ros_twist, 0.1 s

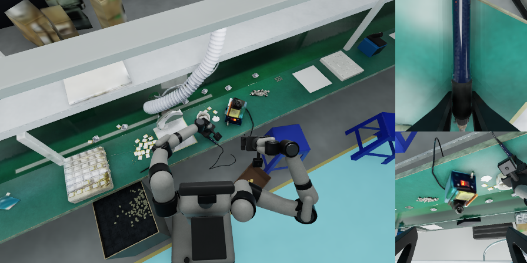R 280 -254 334, 58 0 -82, 2 100 1, 89. L 492 -55 16, 0 0 -100, -71 70 0, 20. Camera -169 36 1267, 48 -2 -87, -5 -100 0

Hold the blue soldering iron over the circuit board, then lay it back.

right_twist: {linear: {x: 0.000, y: 0.000, z: 0.000}, angular: {x: 0.00, y: 0.00, z: 0.00}}
right_gripper: {position: 0.089}
left_twist: {linear: {x: 0.000, y: 0.000, z: 0.000}, angular: {x: 0.00, y: 0.00, z: 0.00}}
left_gripper: {position: 0.004}
